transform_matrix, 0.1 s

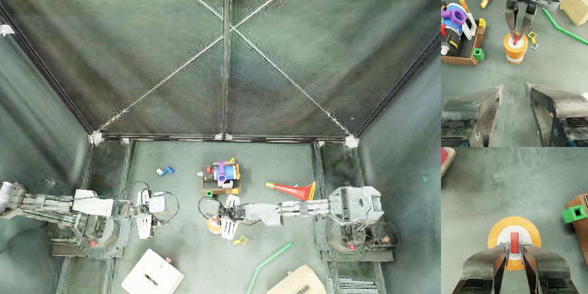R 33 20 114, 9 49 -86, 98 -17 0, 10. L 15 189 228, 9 -64 -76, -99 -16 2, 25. Camera -229 12 1245, 45 0 -89, 2 -100 1
right matrix: 0.148 0.985 0.089 0.033 0.852 -0.173 0.495 0.020 0.503 0.002 -0.864 0.114; gripper: 0.010
left matrix: 0.133 -0.987 0.087 0.015 -0.752 -0.157 -0.640 0.189 0.645 0.019 -0.764 0.228; gripper: 0.025

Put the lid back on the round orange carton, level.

right matrix: 0.147 0.985 0.088 0.033 0.854 -0.171 0.491 0.019 0.499 0.003 -0.867 0.108; gripper: 0.000
left matrix: 0.132 -0.987 0.087 0.015 -0.754 -0.157 -0.638 0.189 0.644 0.019 -0.765 0.228
